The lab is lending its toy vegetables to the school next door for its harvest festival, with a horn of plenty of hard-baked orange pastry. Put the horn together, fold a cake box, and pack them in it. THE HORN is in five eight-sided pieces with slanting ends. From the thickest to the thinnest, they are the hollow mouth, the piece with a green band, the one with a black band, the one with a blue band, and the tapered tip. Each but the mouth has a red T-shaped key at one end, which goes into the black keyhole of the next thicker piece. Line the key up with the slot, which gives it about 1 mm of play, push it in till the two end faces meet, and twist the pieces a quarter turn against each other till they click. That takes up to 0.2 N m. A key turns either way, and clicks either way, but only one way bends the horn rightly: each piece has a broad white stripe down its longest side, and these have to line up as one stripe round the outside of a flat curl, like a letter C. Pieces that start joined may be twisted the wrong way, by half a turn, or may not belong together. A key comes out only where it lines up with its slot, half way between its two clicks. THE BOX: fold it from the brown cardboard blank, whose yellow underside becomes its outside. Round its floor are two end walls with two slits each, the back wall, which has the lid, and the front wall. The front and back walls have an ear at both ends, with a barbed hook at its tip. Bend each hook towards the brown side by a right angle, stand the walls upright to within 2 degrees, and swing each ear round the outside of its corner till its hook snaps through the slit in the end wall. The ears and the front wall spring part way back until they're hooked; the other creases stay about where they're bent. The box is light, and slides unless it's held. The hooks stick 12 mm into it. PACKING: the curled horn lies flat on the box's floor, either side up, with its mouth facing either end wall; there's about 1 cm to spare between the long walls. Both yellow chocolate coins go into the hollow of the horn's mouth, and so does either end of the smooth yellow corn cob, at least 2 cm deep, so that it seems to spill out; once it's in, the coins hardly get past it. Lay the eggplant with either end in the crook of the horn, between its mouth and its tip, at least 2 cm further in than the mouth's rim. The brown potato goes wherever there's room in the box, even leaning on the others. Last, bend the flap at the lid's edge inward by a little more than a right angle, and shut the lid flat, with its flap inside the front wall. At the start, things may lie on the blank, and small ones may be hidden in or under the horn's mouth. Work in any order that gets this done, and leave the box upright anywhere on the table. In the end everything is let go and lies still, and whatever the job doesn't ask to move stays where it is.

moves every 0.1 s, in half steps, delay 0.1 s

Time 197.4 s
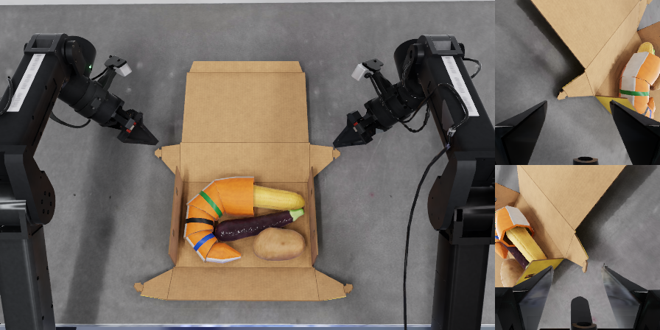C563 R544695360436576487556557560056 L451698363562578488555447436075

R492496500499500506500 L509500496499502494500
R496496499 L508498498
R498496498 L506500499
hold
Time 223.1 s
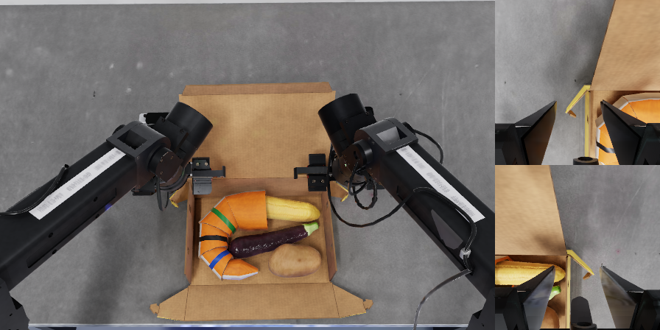C563 R539688337497596529600503503051 L467691336500596529600500502053

hold
hold
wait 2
R502522500 L501518506502500500500
R502544502502502500500 L502538510504502497500
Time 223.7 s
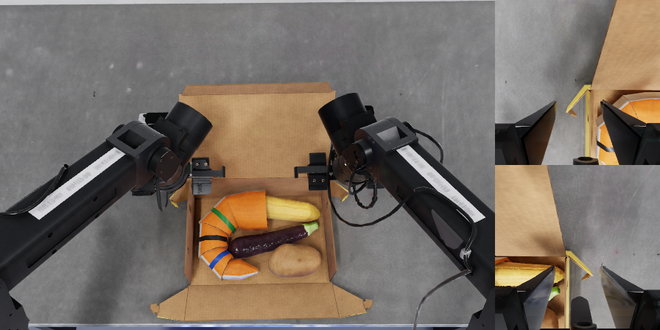C563 R540688337497596529600502503051 L467691336500596529600500502053

R502552502 L504546509
R501544504 L505542507
R499538504 L505532505
R498524502 L505520503
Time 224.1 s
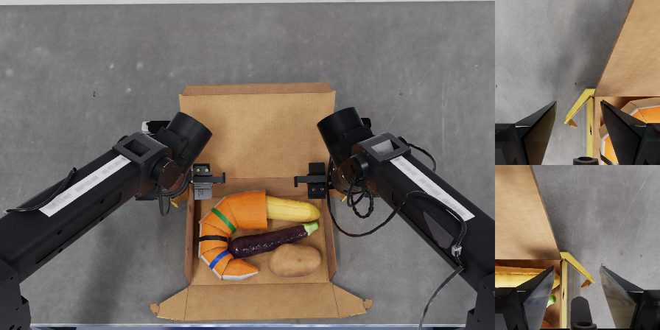C563 R540697337497595530600502503051 L466699337500595530600499501053

R498512502 L504510501
R498504500 L504504501
R496504499 L504504499
R492506500 L508504498
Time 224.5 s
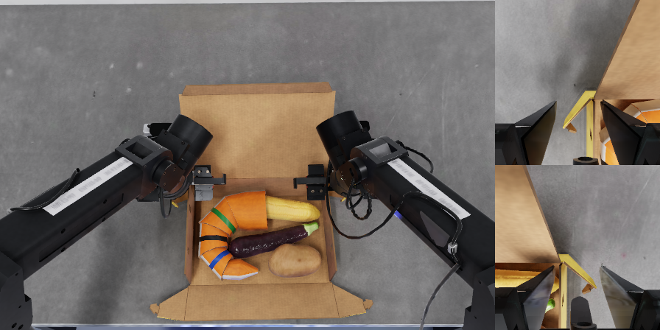C563 R540698337497595531600502503051 L467700338500595531600499501053

R491506498500502500494 L510504498500500498493
R491504496500500500494 L510502498502500498493
R493504495500500500491 L511500496502500498491
R495502493500502500494 L511502492500500498494
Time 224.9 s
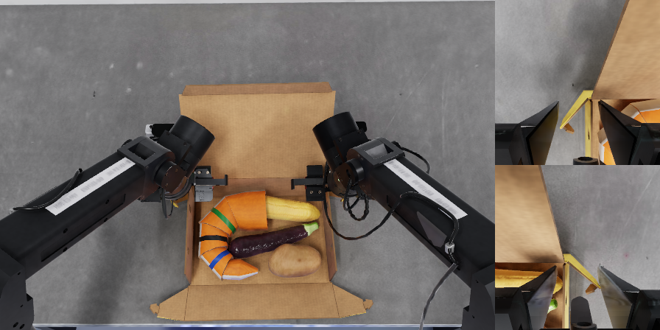C563 R539698337498595531600501503045 L468700337501595531600499500046

R492502489498502502490 L508500490500500498491
R487502486499500504493 L508500488500498498493
R485502487499500504489 L510500488500498498489
R484502489499498504492 L512502487500500498492
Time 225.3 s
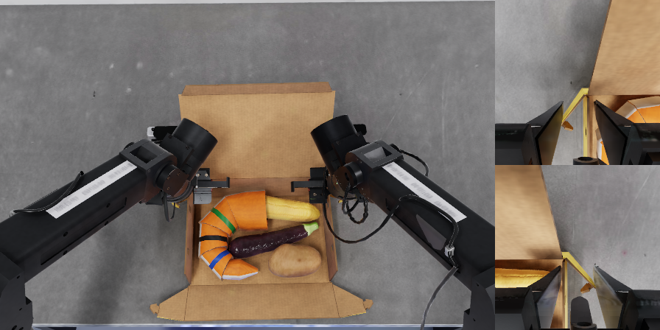C563 R539699336500595531600500502033 L468700336501595531600499501034

R482500491499500504488 L513502491500500498488
R482500493499500504491 L513502493500500498491
R485500495499500504487 L511502494497500496487
R487500496499500504491 L511502496497500496491
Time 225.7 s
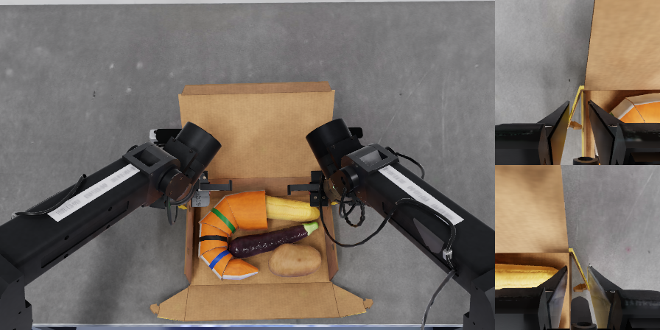C563 R538699335499595531600500502018 L469700335500595532600500501019

R491500498499500504482 L511502496497500496482
R494500499499500504485 L510500498499500496486
R500500498500500500494 L504502497500498500494
hold
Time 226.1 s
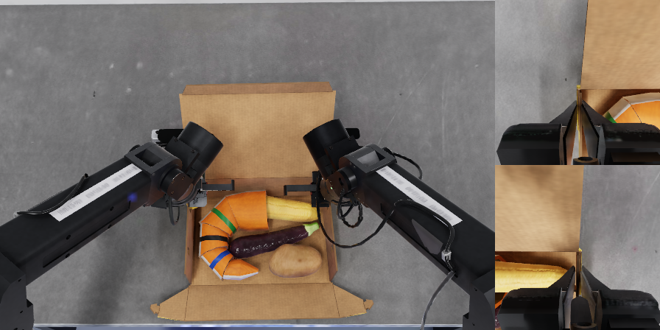C563 R536699334497595531600502503005 L470700335501595531600498501005

hold
hold
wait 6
R500500500500500500514 L500500500500500500514
R500500502500500500512 L500500500500500500512
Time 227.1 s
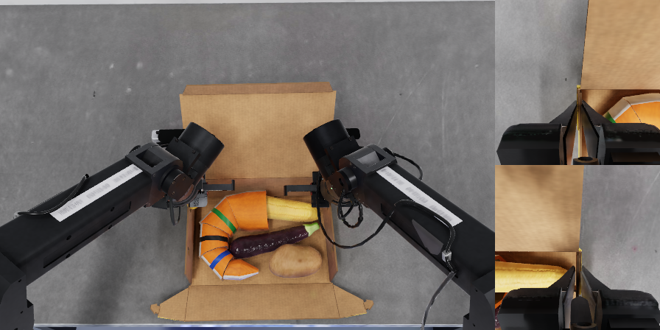C563 R536699334497595531600502502006 L471700335501595531600499501007

R500500500500500500509 L500500498500502500509
hold
hold
L501496504
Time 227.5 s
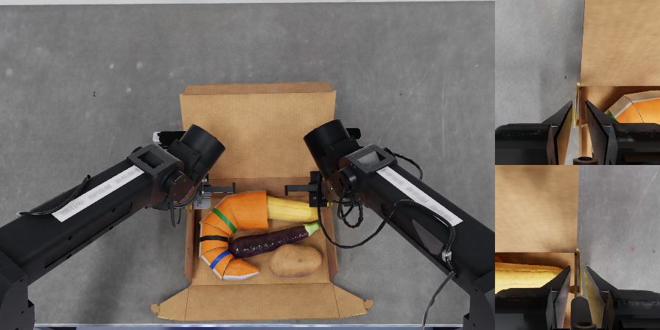C563 R537699334498595531600501502015 L471700334501595531600499500016

L501498504
hold
R497472496500498500500 L498470498498496498500
R497442495500496500500 L497442495495494497500
R497438484501486496540 L492444481491486496500
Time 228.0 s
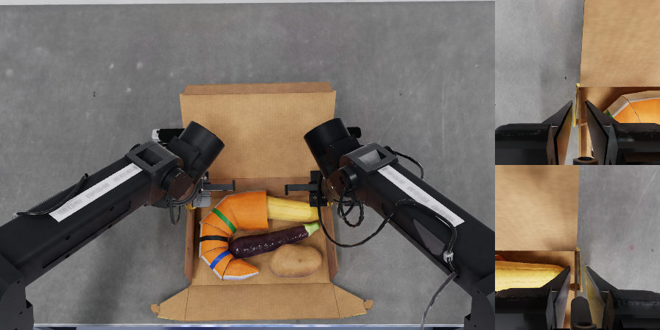C563 R536694334497595531600502503015 L471695335502595531600498501016

R494456471502478489540 L485464468485478495500
R494478458501470484536 L481488455478470494500
R495484456503466483517 L480496453478466492500
R497488456504464481507 L480500451476464491500
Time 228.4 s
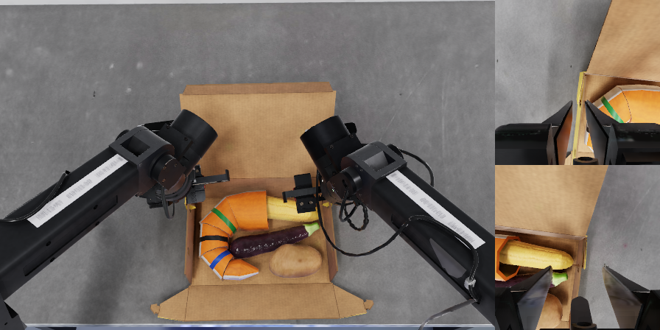C563 R534687328498595532598496520064 L468690328502598522598494517016

R495488456504462481500 L480504449474462491500
R493490456506462480500 L479504447474462491500
R495490454506462480500 L479504447476462491500
R495490454506462480500 L479504447476462491500
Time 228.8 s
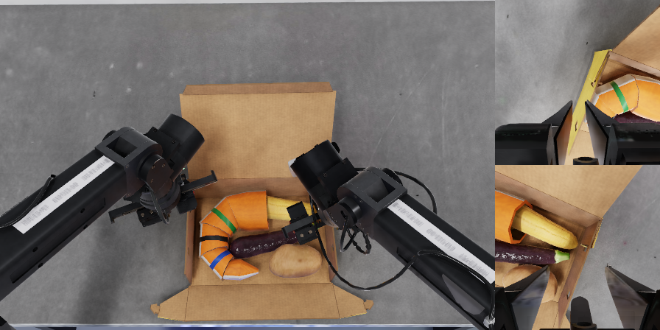C563 R532685319500594535589485542065 L465690319506600508592492539016

R493488456504462481500 L480504449474462491500
R493490456504464481500 L482502449474462491500
R495494456504464481500 L481502447474462493500
R495500456506462480500 L481502445474462493500
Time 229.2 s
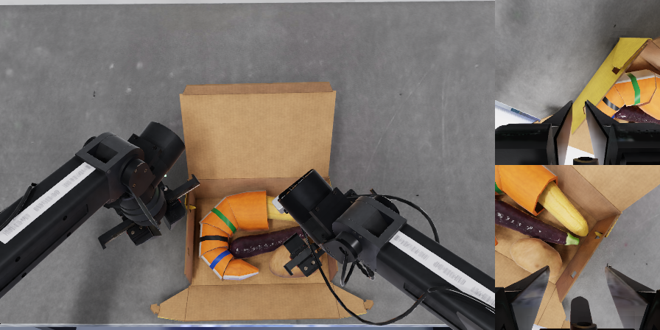C563 R530684311501593537576476560065 L463691311511599497581492558016

R495504456506462480500 L479502447474462491500
R493510456506462480500 L480502449474462491500
R493512456507464482500 L482500449474462491500
R493514456505464483500 L489500464483476495500
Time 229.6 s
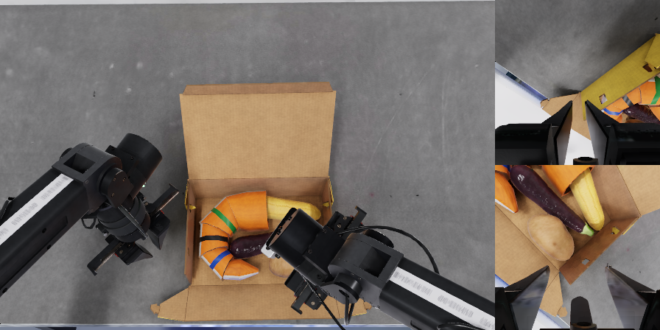C563 R529685300502592540553465577065 L460691301521597485564498577016

R491514457507464482500 L494500481490490500500
R491514457507464482500 L498500492
R491514457507464482500 L497500495
R495506476504478489500 L497500495
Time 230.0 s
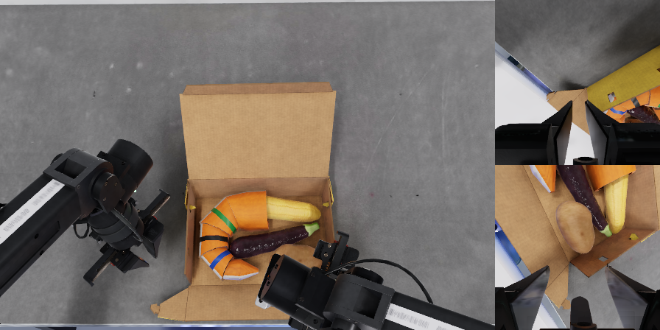C563 R526688291501590543529458586065 L459691299522596483561500579016

R498506480504480491500 L497500495
R497506476504478491500 L497500496
R495508473504478489500
R497504486503488493500
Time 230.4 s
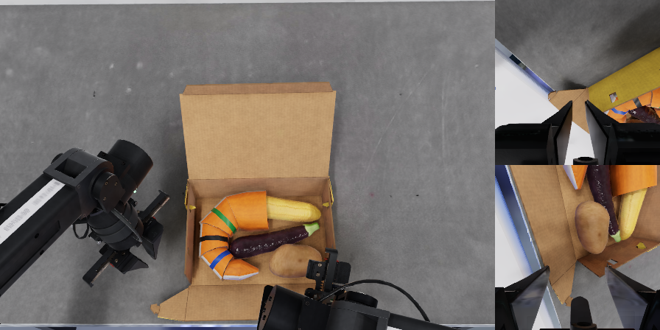C563 R526690287501590544516456588065 L459691299522596482560501580016

R500504490503490493500
R500504488503488493500
R497504486503488493500
R500504488503490493500
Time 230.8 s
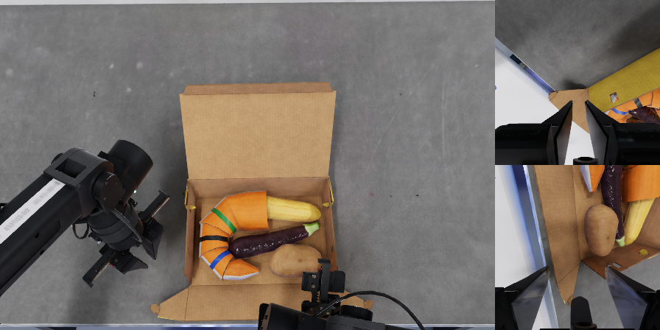C563 R525691284500589545507455589065 L459691298522596482560502580016

R500504488503490493500
R500506488503488493500
R500504492503492495500
hold
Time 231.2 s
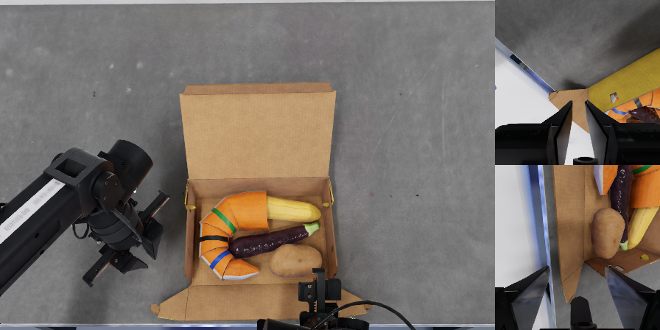C563 R525692281500589546499454589065 L459691298522596482560502580016

hold
hold
hold
R498512511510500500500
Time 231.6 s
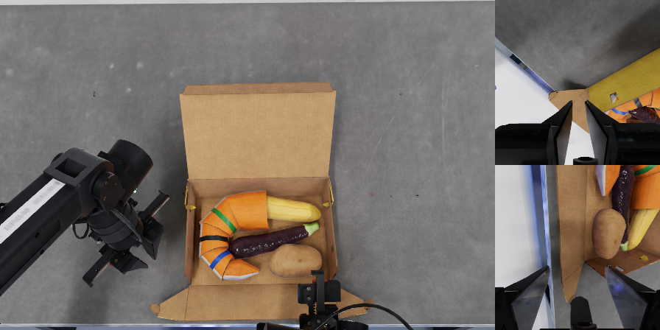C563 R525692281500588547499453588065 L459691298522596482560502580016

R497524517520500500500
R492530522523500502500
R491530526519502504500
R490532531513502505500
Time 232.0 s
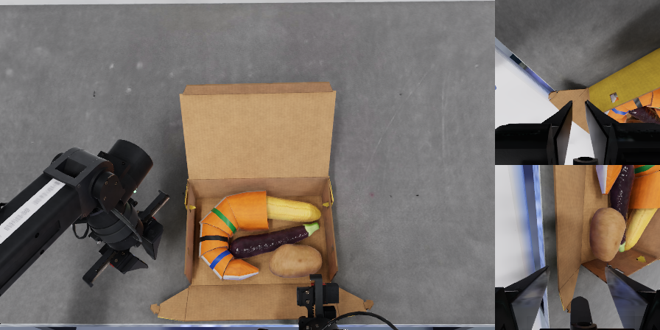C563 R525697284501582557497443582065 L459691298522596482560502580016

R492534532507500505500
R492520522
R492508510
R494500501500500502482
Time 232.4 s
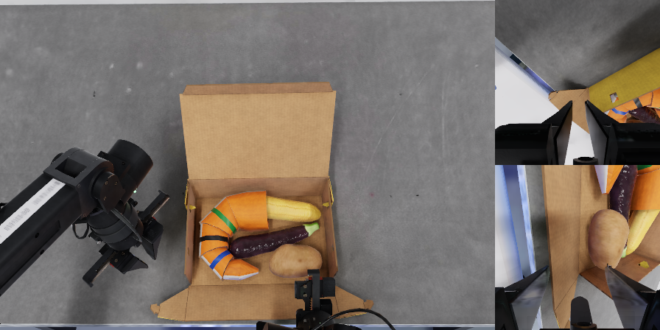C563 R524702288499581559498441581065 L459691298522596482560502580016

R498498498500500500482
R500496498500500500472
R498494498500502502481
R498494498500502502471
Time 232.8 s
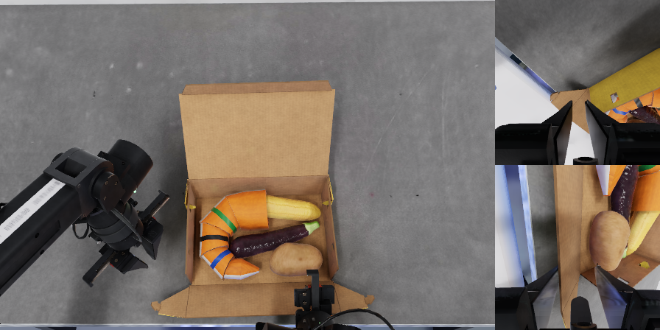C563 R525702288500581559497441581032 L459691298522596482560502580016

R496494499501502504480
R496494499501502504477
R496494501501502504486
R496494501
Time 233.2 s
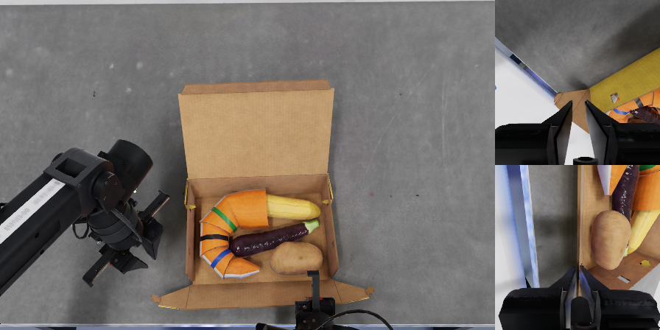C563 R525701288500580559497441580003 L459691298522596482560502580016

R495500497
R496496503482500502500
R496492509466500503500
R496492513458498502498
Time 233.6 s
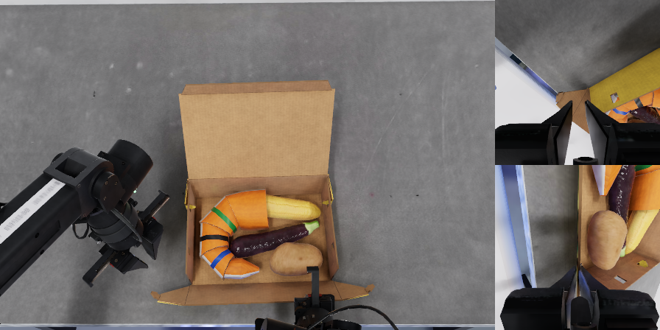C563 R524700289501584555498445584002 L459691298522596482560502580016

R496492513456498503498
R496494513455498501498
R496496513455498501498
R497500507469498500498
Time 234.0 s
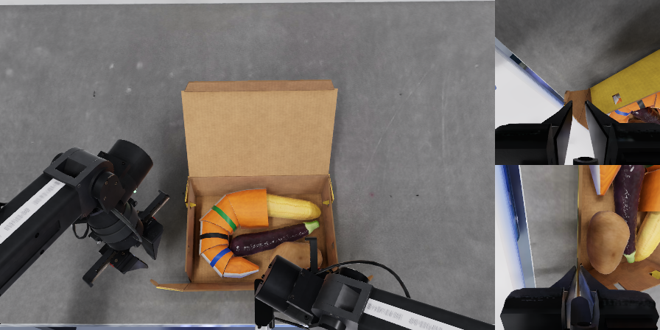C563 R524698293500596527499473596002 L459691298522596482560502580016

R499502504474498501498
R497502507472498502498
R497500507470500502498
R497502507470498502498
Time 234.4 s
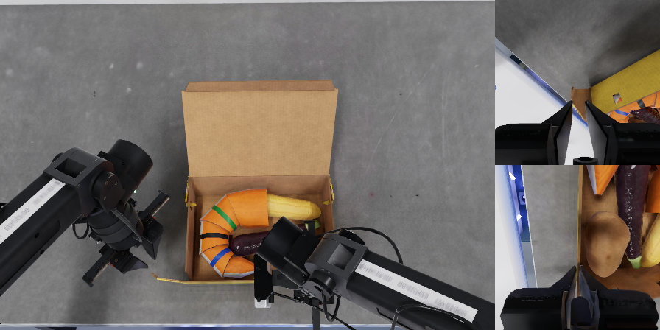C563 R524697295500599512499488599002 L459691298522596482560502580016

R497504507468498502498
R497504507468498502498
R496504501478498500498
R499504496488498500498
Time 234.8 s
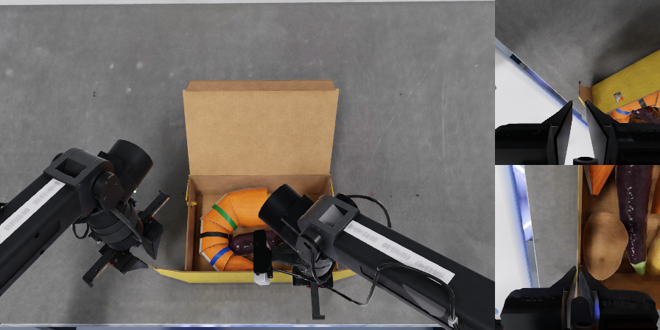C563 R524697298500600497499503600002 L459691298522596482560502580016

R498504492494498501498
R498504492494498501498
R497504495495500503498
R497504495495500503498
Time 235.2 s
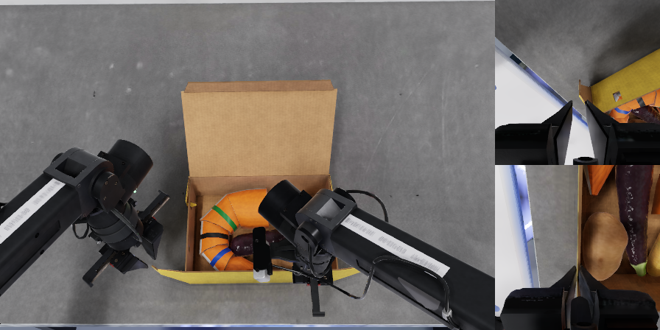C563 R524697298501600496499504600002 L459691298522596482560502580016

R497502495
R496502493
R497502495
R497502495
R497502495
R497502495
R497502495
R497502495 L500522502
R497502495 L501544506500504498500
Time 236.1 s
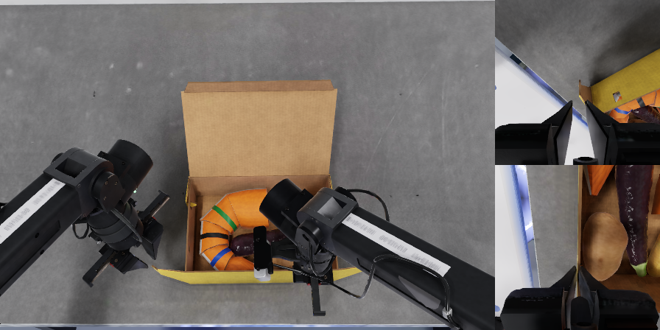C563 R524697298500600495499505600002 L459691298522596482560501580016

R497502495 L502558508
R497502495 L504558507
R497502495 L503536505
R497502495 L503514504
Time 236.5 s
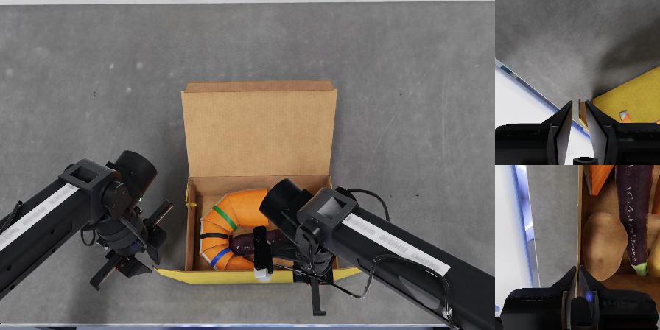C563 R524697298500600495499505600002 L459701299521596481561502579016

R497502496
R497502496 L500502500500502498484
R497502495 L500502500500502498484
R497502495 L500502500500502498495
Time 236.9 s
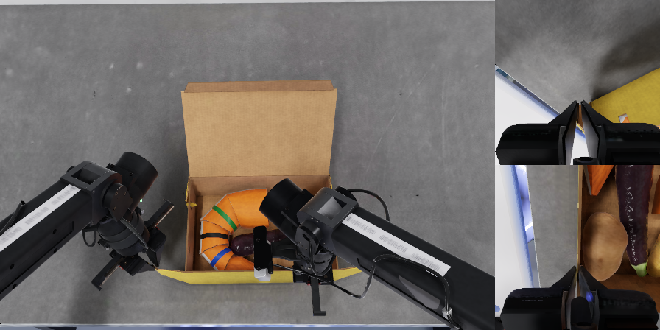C563 R524697298500600495499505600002 L459701299522596481561501579004

R497502495
R497502496
R497502496
R497502496
